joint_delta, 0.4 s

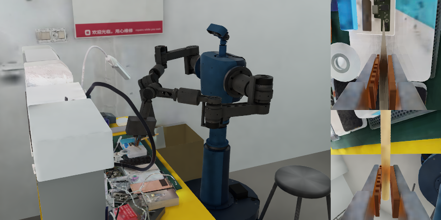R joints -6 102 -44 -69 -56 -122, 432 76 85, -1 63 -78, -20 -76 -62, 7. L joints -1 92 -41 -93 75 47, 539 134 71, 17 -22 -96, -98 -3 -17, 7. Camera 942 1678 833, -32 -88 -34, -94 34 0

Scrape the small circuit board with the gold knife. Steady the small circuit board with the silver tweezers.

R501534549505496489497 L501501505497500503496
